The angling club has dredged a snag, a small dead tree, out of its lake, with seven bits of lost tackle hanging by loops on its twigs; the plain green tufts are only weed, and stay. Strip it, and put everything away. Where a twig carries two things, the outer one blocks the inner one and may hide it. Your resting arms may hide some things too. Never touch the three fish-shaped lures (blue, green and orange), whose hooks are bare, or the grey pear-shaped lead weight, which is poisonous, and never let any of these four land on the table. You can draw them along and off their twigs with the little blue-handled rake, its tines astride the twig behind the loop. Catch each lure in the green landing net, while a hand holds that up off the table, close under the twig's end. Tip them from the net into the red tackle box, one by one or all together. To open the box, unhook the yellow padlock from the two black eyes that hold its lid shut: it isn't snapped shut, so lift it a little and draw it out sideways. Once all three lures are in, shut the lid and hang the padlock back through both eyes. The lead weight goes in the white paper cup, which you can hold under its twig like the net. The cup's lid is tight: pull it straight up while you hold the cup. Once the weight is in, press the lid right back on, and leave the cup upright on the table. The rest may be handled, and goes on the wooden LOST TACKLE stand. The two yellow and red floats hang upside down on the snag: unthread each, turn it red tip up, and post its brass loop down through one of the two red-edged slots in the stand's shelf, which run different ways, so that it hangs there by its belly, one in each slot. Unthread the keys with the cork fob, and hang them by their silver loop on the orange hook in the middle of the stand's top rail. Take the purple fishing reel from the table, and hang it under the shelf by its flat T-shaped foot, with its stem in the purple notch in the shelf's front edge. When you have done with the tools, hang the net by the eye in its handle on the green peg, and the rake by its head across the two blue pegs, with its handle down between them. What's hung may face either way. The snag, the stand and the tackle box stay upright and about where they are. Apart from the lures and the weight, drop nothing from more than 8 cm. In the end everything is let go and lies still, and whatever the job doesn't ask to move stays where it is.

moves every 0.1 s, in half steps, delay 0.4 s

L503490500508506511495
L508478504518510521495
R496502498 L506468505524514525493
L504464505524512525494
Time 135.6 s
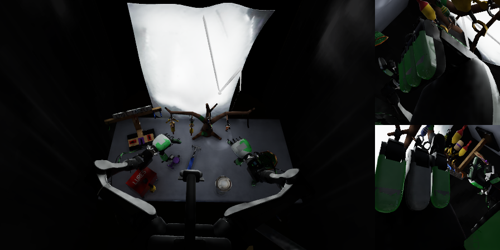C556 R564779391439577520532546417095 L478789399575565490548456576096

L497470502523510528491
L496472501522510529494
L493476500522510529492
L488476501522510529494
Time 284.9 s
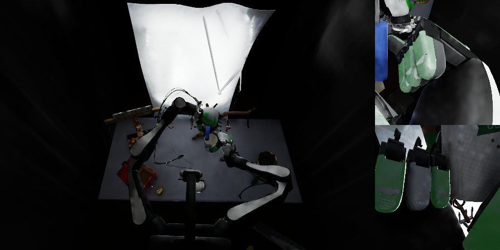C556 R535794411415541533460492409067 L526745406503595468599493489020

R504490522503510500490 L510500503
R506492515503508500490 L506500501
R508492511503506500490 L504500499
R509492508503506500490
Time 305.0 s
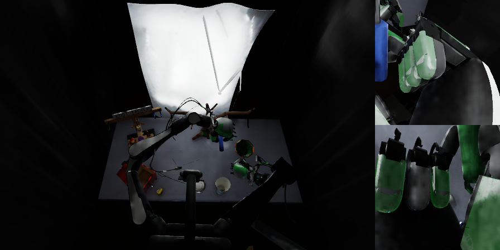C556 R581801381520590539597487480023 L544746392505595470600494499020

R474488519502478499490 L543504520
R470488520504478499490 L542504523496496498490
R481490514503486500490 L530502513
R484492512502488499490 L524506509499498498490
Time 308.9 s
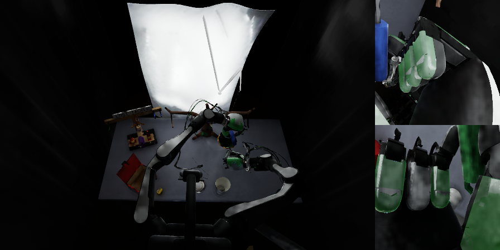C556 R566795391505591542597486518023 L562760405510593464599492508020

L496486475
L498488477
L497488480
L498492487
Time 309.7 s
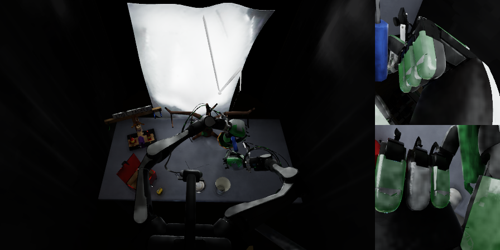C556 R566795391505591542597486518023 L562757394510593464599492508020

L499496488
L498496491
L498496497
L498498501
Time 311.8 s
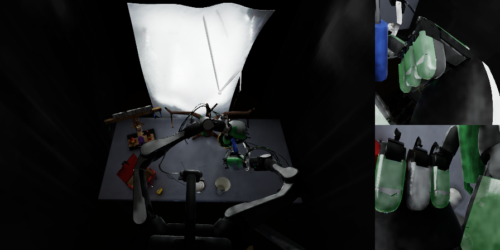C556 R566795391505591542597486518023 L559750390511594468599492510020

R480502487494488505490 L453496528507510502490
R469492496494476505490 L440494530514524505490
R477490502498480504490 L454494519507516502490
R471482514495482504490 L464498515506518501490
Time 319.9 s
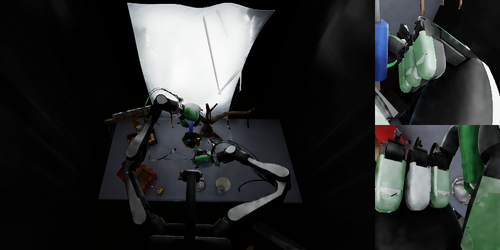C556 R516794394493591541589488543023 L504751418507593465600492499019

hold
L503502498
L503502498
L503502498
L503500498
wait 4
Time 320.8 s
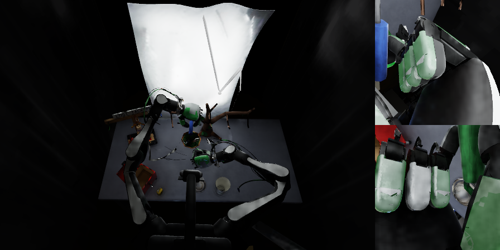C556 R515794394493591541589488543022 L504751418507593464600493499019

L500512500500502503490
L500524503
L500522503498504501490
L498518501
L501516502
L503516500
L500512500
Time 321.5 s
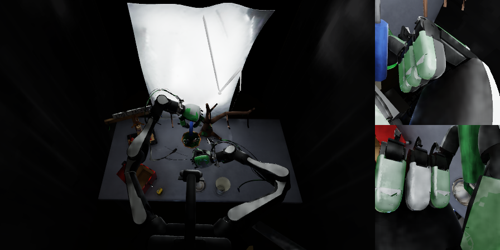C556 R515794394493591541589488543022 L504754418505593463600494498019

L500510500
L498512501
L498514501
L497514502
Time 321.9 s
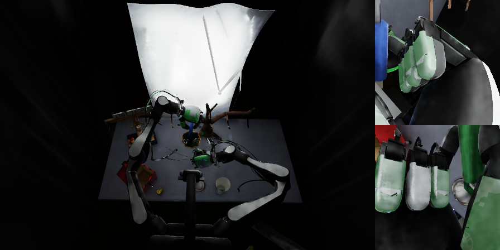C556 R515794394493591541589488543022 L504757418505593463600494496019

L497508502
hold
hold
hold
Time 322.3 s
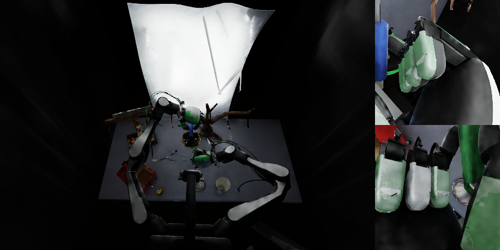C556 R515794394493591541589488543022 L504759417505593463600494496019

hold
hold
hold
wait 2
L500500483
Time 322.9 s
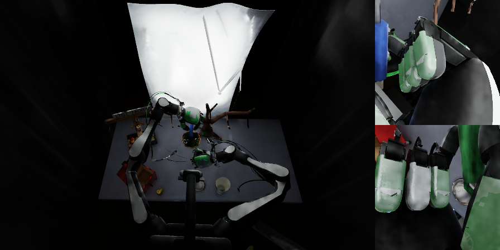C556 R515794394493591541589488543022 L504760418505593463600494497019

L498500467
L494500455501500502490
L490500453
L490500453
L489500456
L490498457
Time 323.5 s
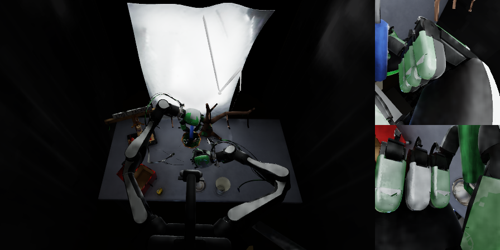C556 R515794394493591541589488543022 L505760414505593463600494497019

L492496459503498500490
L494490465
L493488468
L494486472
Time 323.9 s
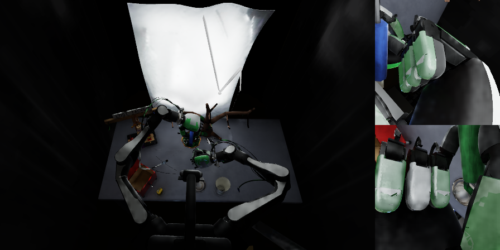C556 R515794394493591541589488543022 L504760405504593463600494497019

L494488472
L496490481
L496494485
L498494487
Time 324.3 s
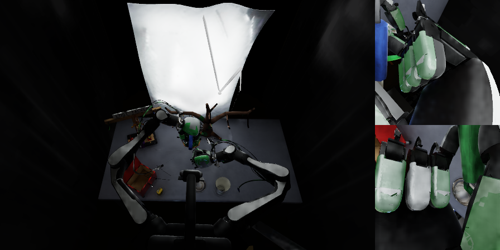C556 R515794394493591541589488543022 L503758398505593464600494497019

L498494487
L497496492
L498496491
L497496490
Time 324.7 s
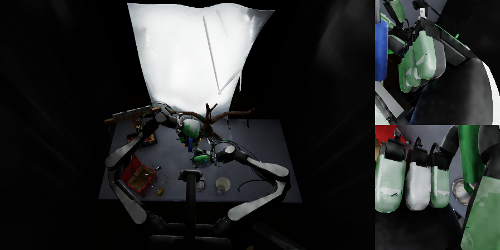C556 R515794394493591541589488543022 L503756394505593464600494497019

L498496487
L498498491
hold
hold
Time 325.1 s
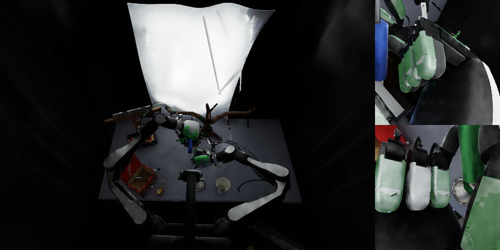C556 R515794394493591541589488543022 L502756392505593464600494497019

hold
hold
hold
hold
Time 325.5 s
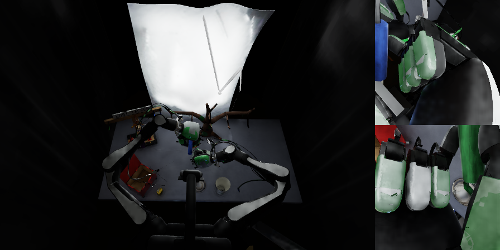C556 R515794394493591541589488543022 L502755390505593464600494497019

R499508486 L499484488
R498516471 L498468477
R483508448500492500490 L483462490504498492490
R468498434500484500490 L467468510508494484490
R458486431503478500490 L453474520507490482490
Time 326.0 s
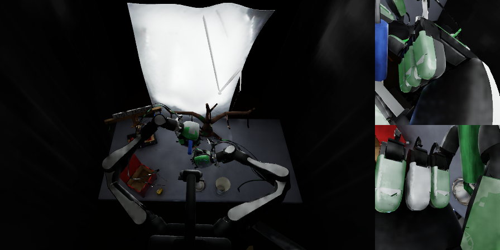C556 R515794394493591542589487543022 L502755390504593464600494498019

R471490452503484500490 L463486518503490488490
R471486454503484500490 L461484522503490488490
R467480450503480500490 L456480528506490485490
R457476437503476500490 L448474534510488483490
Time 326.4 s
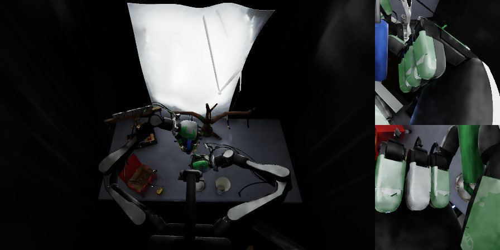C556 R511795386490590542586487549022 L499749389511594467599488499019

R468482451501482502490 L459486526506490488490
R470482450503482500490 L458484524506490488490
R468480447504480499490 L453478528509490486490
R459476433504474499490 L446470531510488483490
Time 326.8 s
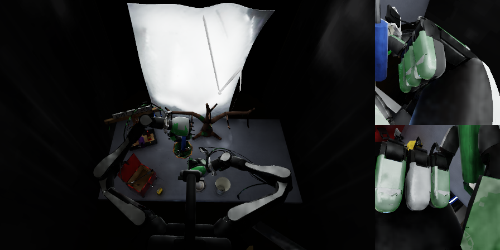C556 R505792377485589543580485558022 L492745393521594472598479503019

R470482450502480499490 L458482524506490488490
R470484450502480499490 L457482522507492490490
R465480444503478498490 L452478523510492487490
R455476431503472498490 L446470528511490482490
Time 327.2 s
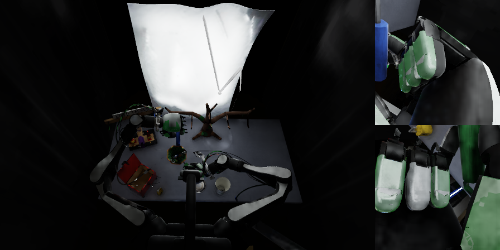C556 R499788368480588543572484567022 L485741398531593480595470507019

R466482445500478500490 L458482521506490488490
R466484448499480498490 L456482521506490488490
R462482443499480496490 L452476523510490487490
R454476432500474497490 L446470525512490483490
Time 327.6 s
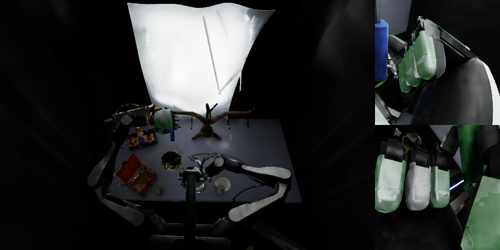C556 R494785359477588542563481575022 L477737403539591488592462510019

R464482445499478498490 L457482520506492488490
R466486445495480496490 L459482518506492488490
R462486443491480492490 L455476524510492487490
R456482438492478493490 L454472525511490484490
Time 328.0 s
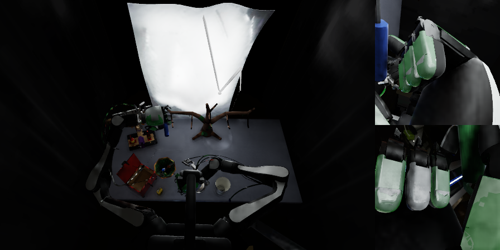C556 R487782350474588539553480583022 L469732408547588496588453512019

R463486448495482496490 L460482520508492487490
R472494456495486496490 L468486517506494491490
R476498461494488495490 L472484516506494491490
R477498462494488495490 L476484515506496491490
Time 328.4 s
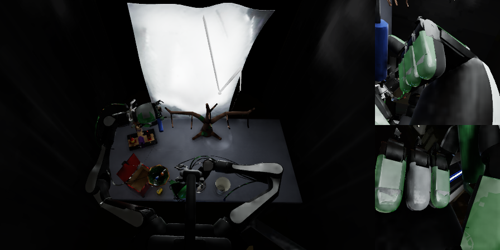C556 R481779341473591531542482589022 L461728412554584505583446514019

R480498470495490496490 L481488514504496492490
R484498479496494498490 L484490512504496495490
R488500487496496498490 L489490508504498495490
R489500488496496498490 L490490507504498495490
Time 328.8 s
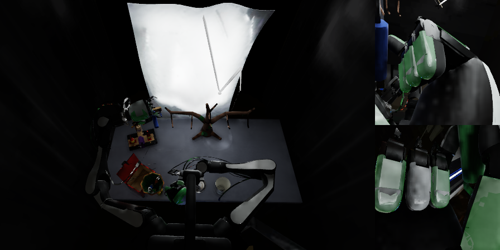C556 R475778333473593525533484593022 L454725415559580511578439515019

R490500490496496498490 L490494507
R489500488496496498490 L490494507503498498490
R490502490 L490492507
R495502494 L497494502
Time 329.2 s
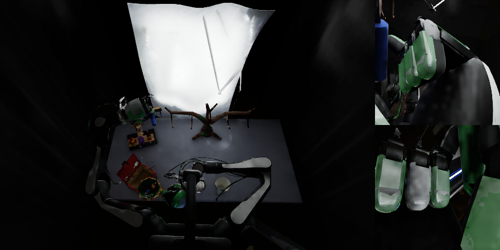C556 R473777328473594522528486595022 L451723418562577515575436516019

L501496502
L503498500
hold
hold
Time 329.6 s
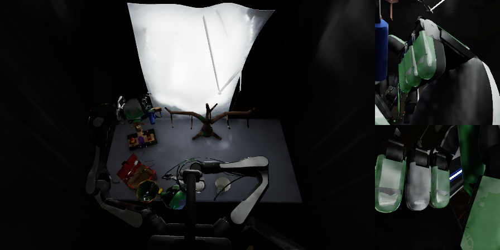C556 R471777326473594519525488596022 L449722419563576517574435516019

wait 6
R486490495488508494490
R472480489474516489490
R458470487471520492490
R454470489471520492490
R457470492471520492490
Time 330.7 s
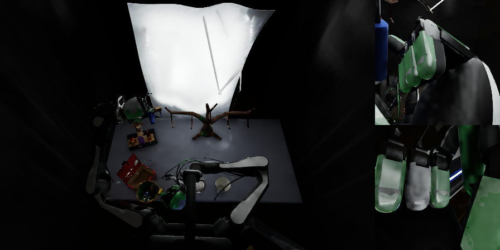C556 R471777326475595518527489596022 L449722419563576517574435516019

R454470495471520492490
R454470499471522492490
R453470500471522492490
R455472504471520494490
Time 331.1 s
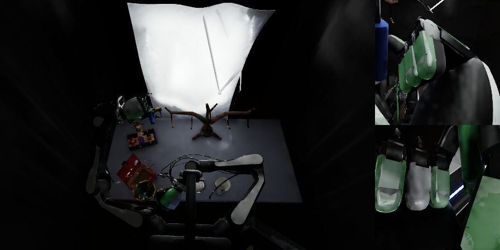C556 R465773324485599501540505591022 L449722419563576517574435516019

R459474506470520497490
R466478508469522498490
R470480510470524500490
R471482512468524501490
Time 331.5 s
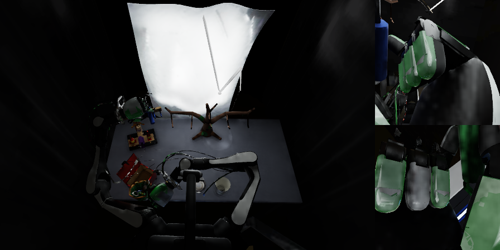C556 R457768323490598482554520582022 L449722419563576517574435516019

R472482513467524500490
R475484516467522500490
R476484518468522501490
R480486520468520501490
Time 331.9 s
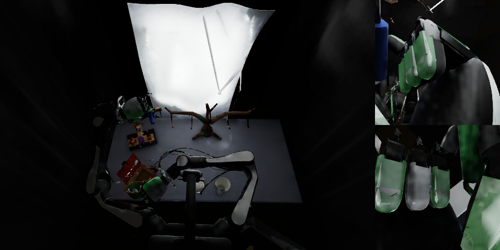C556 R450763325486592464566535567022 L449722419563576517574435516019

R483486520468518501490
R489488526470512503490
R498490527469508506490
R503492530468504507490
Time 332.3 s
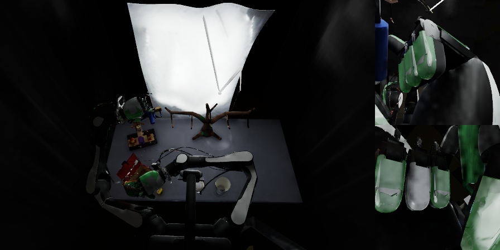C556 R446760328479583448574548546022 L449722419563576517574435516019

R507492530468504507490
R505494534470504507490
R507494532470504507490
R508494534469502508490
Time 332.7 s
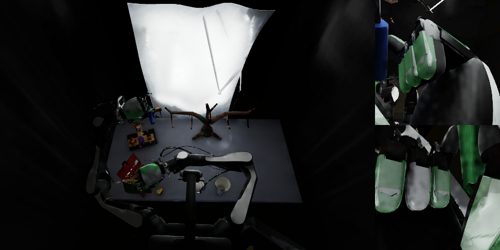C556 R444758332472570434576558529022 L449722419563576517574435516019

R508496534469502508490
R509496536470502510490
R507494532470500510490
R508494531468498511490
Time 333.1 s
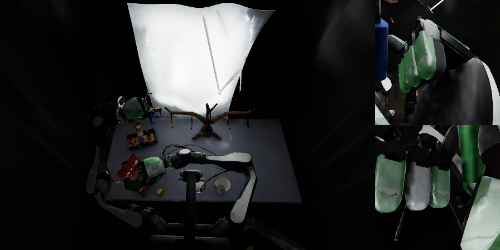C556 R445758339468554422575565514022 L449722419563576517574435516019

R508496534468498511490
R508498531471498512490
R506500528477500510490
R506498521482498509490
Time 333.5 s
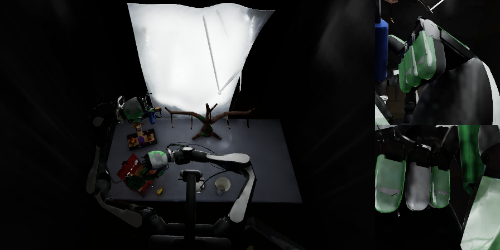C556 R447758346464536414572570499022 L449722419563576517574435516019

R503496510489498506490
R502496509491498504490
R503496508488498504490
R504498512486500505490
